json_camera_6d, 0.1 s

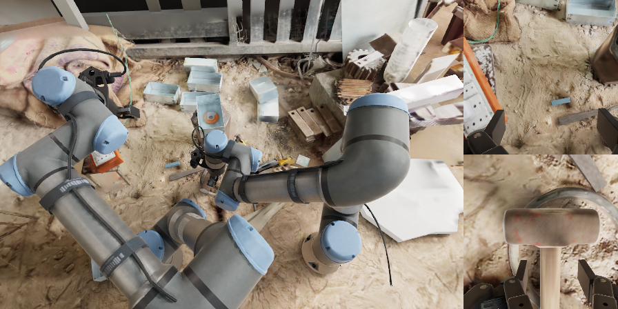R -67 108 1035, -5 50 87, 32 -81 49, 52. L -355 -115 779, -1 7 100, 100 -8 2, 88. Camera 1004, -3 -52 -85
{"right": {"position": [-0.067, 0.108, 1.035], "rotation": [-0.947, -0.301, 0.114, 0.317, -0.813, 0.488], "gripper": 0.052}, "left": {"position": [-0.355, -0.115, 0.779], "rotation": [-0.078, -0.995, 0.064, 0.997, -0.077, 0.016], "gripper": 0.088}}

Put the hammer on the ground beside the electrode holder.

{"right": {"position": [-0.067, 0.111, 1.040], "rotation": [-0.945, -0.307, 0.117, 0.324, -0.811, 0.487], "gripper": 0.046}, "left": {"position": [-0.355, -0.115, 0.779], "rotation": [-0.078, -0.995, 0.064, 0.997, -0.077, 0.016], "gripper": 0.088}}
